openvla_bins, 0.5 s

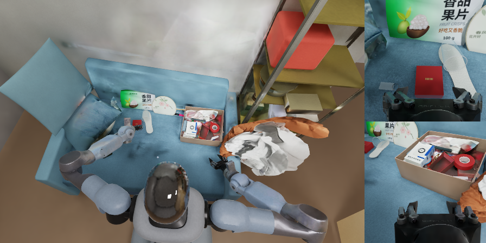R 207 234 1335, -33 -30 90, 92 -33 22, 60. L -355 33 1535, -3 -13 99, 100 -4 3, 88. Camera 1425, 2 -51 -86

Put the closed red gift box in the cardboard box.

128 128 128 128 128 128 148 128 128 129 128 128 128 219
